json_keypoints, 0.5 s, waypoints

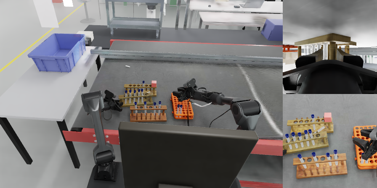R 378 -105 202, 66 69 -30, -73 69 0, 31. L 457 260 45, 68 -62 -39, 67 74 0, 29. Camera -548 135 927, 78 -2 -63, -2 -100 0
{"right": {"points": [299.0, -188.3, 238.2, 396.5, -123.0, 202.5, 359.3, -87.6, 202.3]}, "left": {"points": [375.4, 333.9, 92.0, 473.7, 278.1, 44.8, 441.0, 241.8, 44.9]}}

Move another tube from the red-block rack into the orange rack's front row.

{"right": {"points": [298.9, -188.3, 238.2, 396.8, -123.2, 202.5, 358.9, -87.3, 202.3]}, "left": {"points": [389.4, 324.0, 90.5, 488.1, 270.1, 42.3, 456.7, 233.8, 42.3]}}
